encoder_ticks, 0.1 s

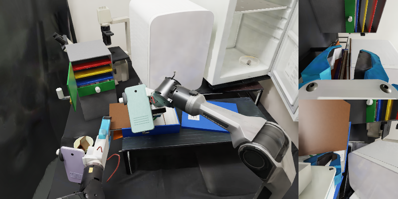R joints 44 93 -86 -26 51 87, 435 -56 195, 70 11 -71, 70 12 71, 0. L joints -53 68 -24 -72 -56 98, 375 121 182, 100 -5 -4, 4 0 100, 37. Camera -219 32 744, 79 -9 -61, -12 -99 -1
2545,3104,1070,1751,2631,3037,0,1448,2818,1772,1228,1412,3158,37

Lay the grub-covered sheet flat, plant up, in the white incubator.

2576,3131,1038,1738,2652,3074,0,1448,2818,1772,1228,1412,3158,36
